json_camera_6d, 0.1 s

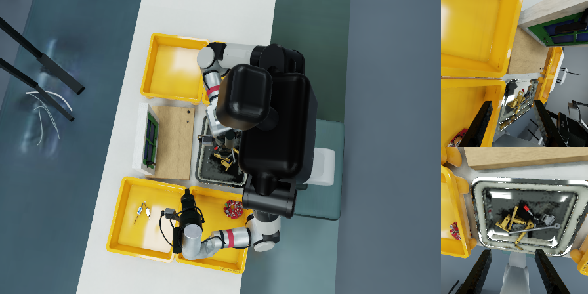R 24 5 1325, 2 34 94, 12 -94 33, 63. L -136 215 1296, -13 -53 83, -14 -82 -55, 63. Camera 1457, 0 -20 -98
{"right": {"position": [0.024, 0.005, 1.325], "rotation": [-0.993, -0.107, 0.057, 0.120, -0.936, 0.331], "gripper": 0.063}, "left": {"position": [-0.136, 0.215, 1.296], "rotation": [-0.981, 0.189, -0.036, -0.139, -0.823, -0.550], "gripper": 0.063}}

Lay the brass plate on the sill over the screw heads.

{"right": {"position": [0.043, -0.005, 1.344], "rotation": [-0.993, -0.112, 0.042, 0.119, -0.961, 0.249], "gripper": 0.063}, "left": {"position": [-0.136, 0.215, 1.296], "rotation": [-0.981, 0.189, -0.036, -0.138, -0.823, -0.550], "gripper": 0.063}}
